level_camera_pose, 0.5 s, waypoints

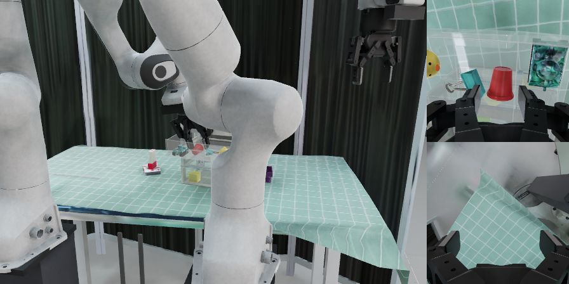R 363 95 882, 1 100 -1, -89 0 -45, 85. L -45 312 1116, 23 97 12, -92 17 36, 41. Camera 468, 0 26 96, 100 0 0
R591524470501600499411500455085 L489578529523597512408517536041

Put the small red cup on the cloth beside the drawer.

L489578529522597512408517536020
